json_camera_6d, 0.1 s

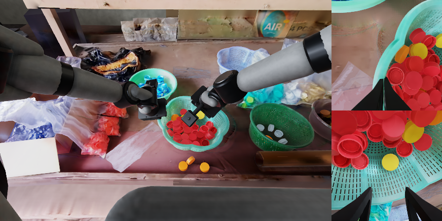R 150 -6 637, 9 31 95, -69 -67 28, 42. L -20 15 650, 32 25 91, 95 -12 -30, 1. Base. Camera 564, 0 -69 -72
{"right": {"position": [0.150, -0.006, 0.637], "rotation": [-0.716, 0.681, -0.153, -0.693, -0.665, 0.278], "gripper": 0.042}, "left": {"position": [-0.020, 0.015, 0.650], "rotation": [-0.032, -0.961, 0.274, 0.946, -0.118, -0.302], "gripper": 0.001}, "base": [0.000, 0.000, 0.000]}

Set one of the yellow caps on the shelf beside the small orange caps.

{"right": {"position": [0.153, -0.001, 0.648], "rotation": [-0.719, 0.677, -0.155, -0.689, -0.666, 0.286], "gripper": 0.043}, "left": {"position": [-0.020, 0.015, 0.650], "rotation": [-0.032, -0.961, 0.273, 0.946, -0.117, -0.303], "gripper": 0.000}, "base": [0.000, 0.000, 0.000]}
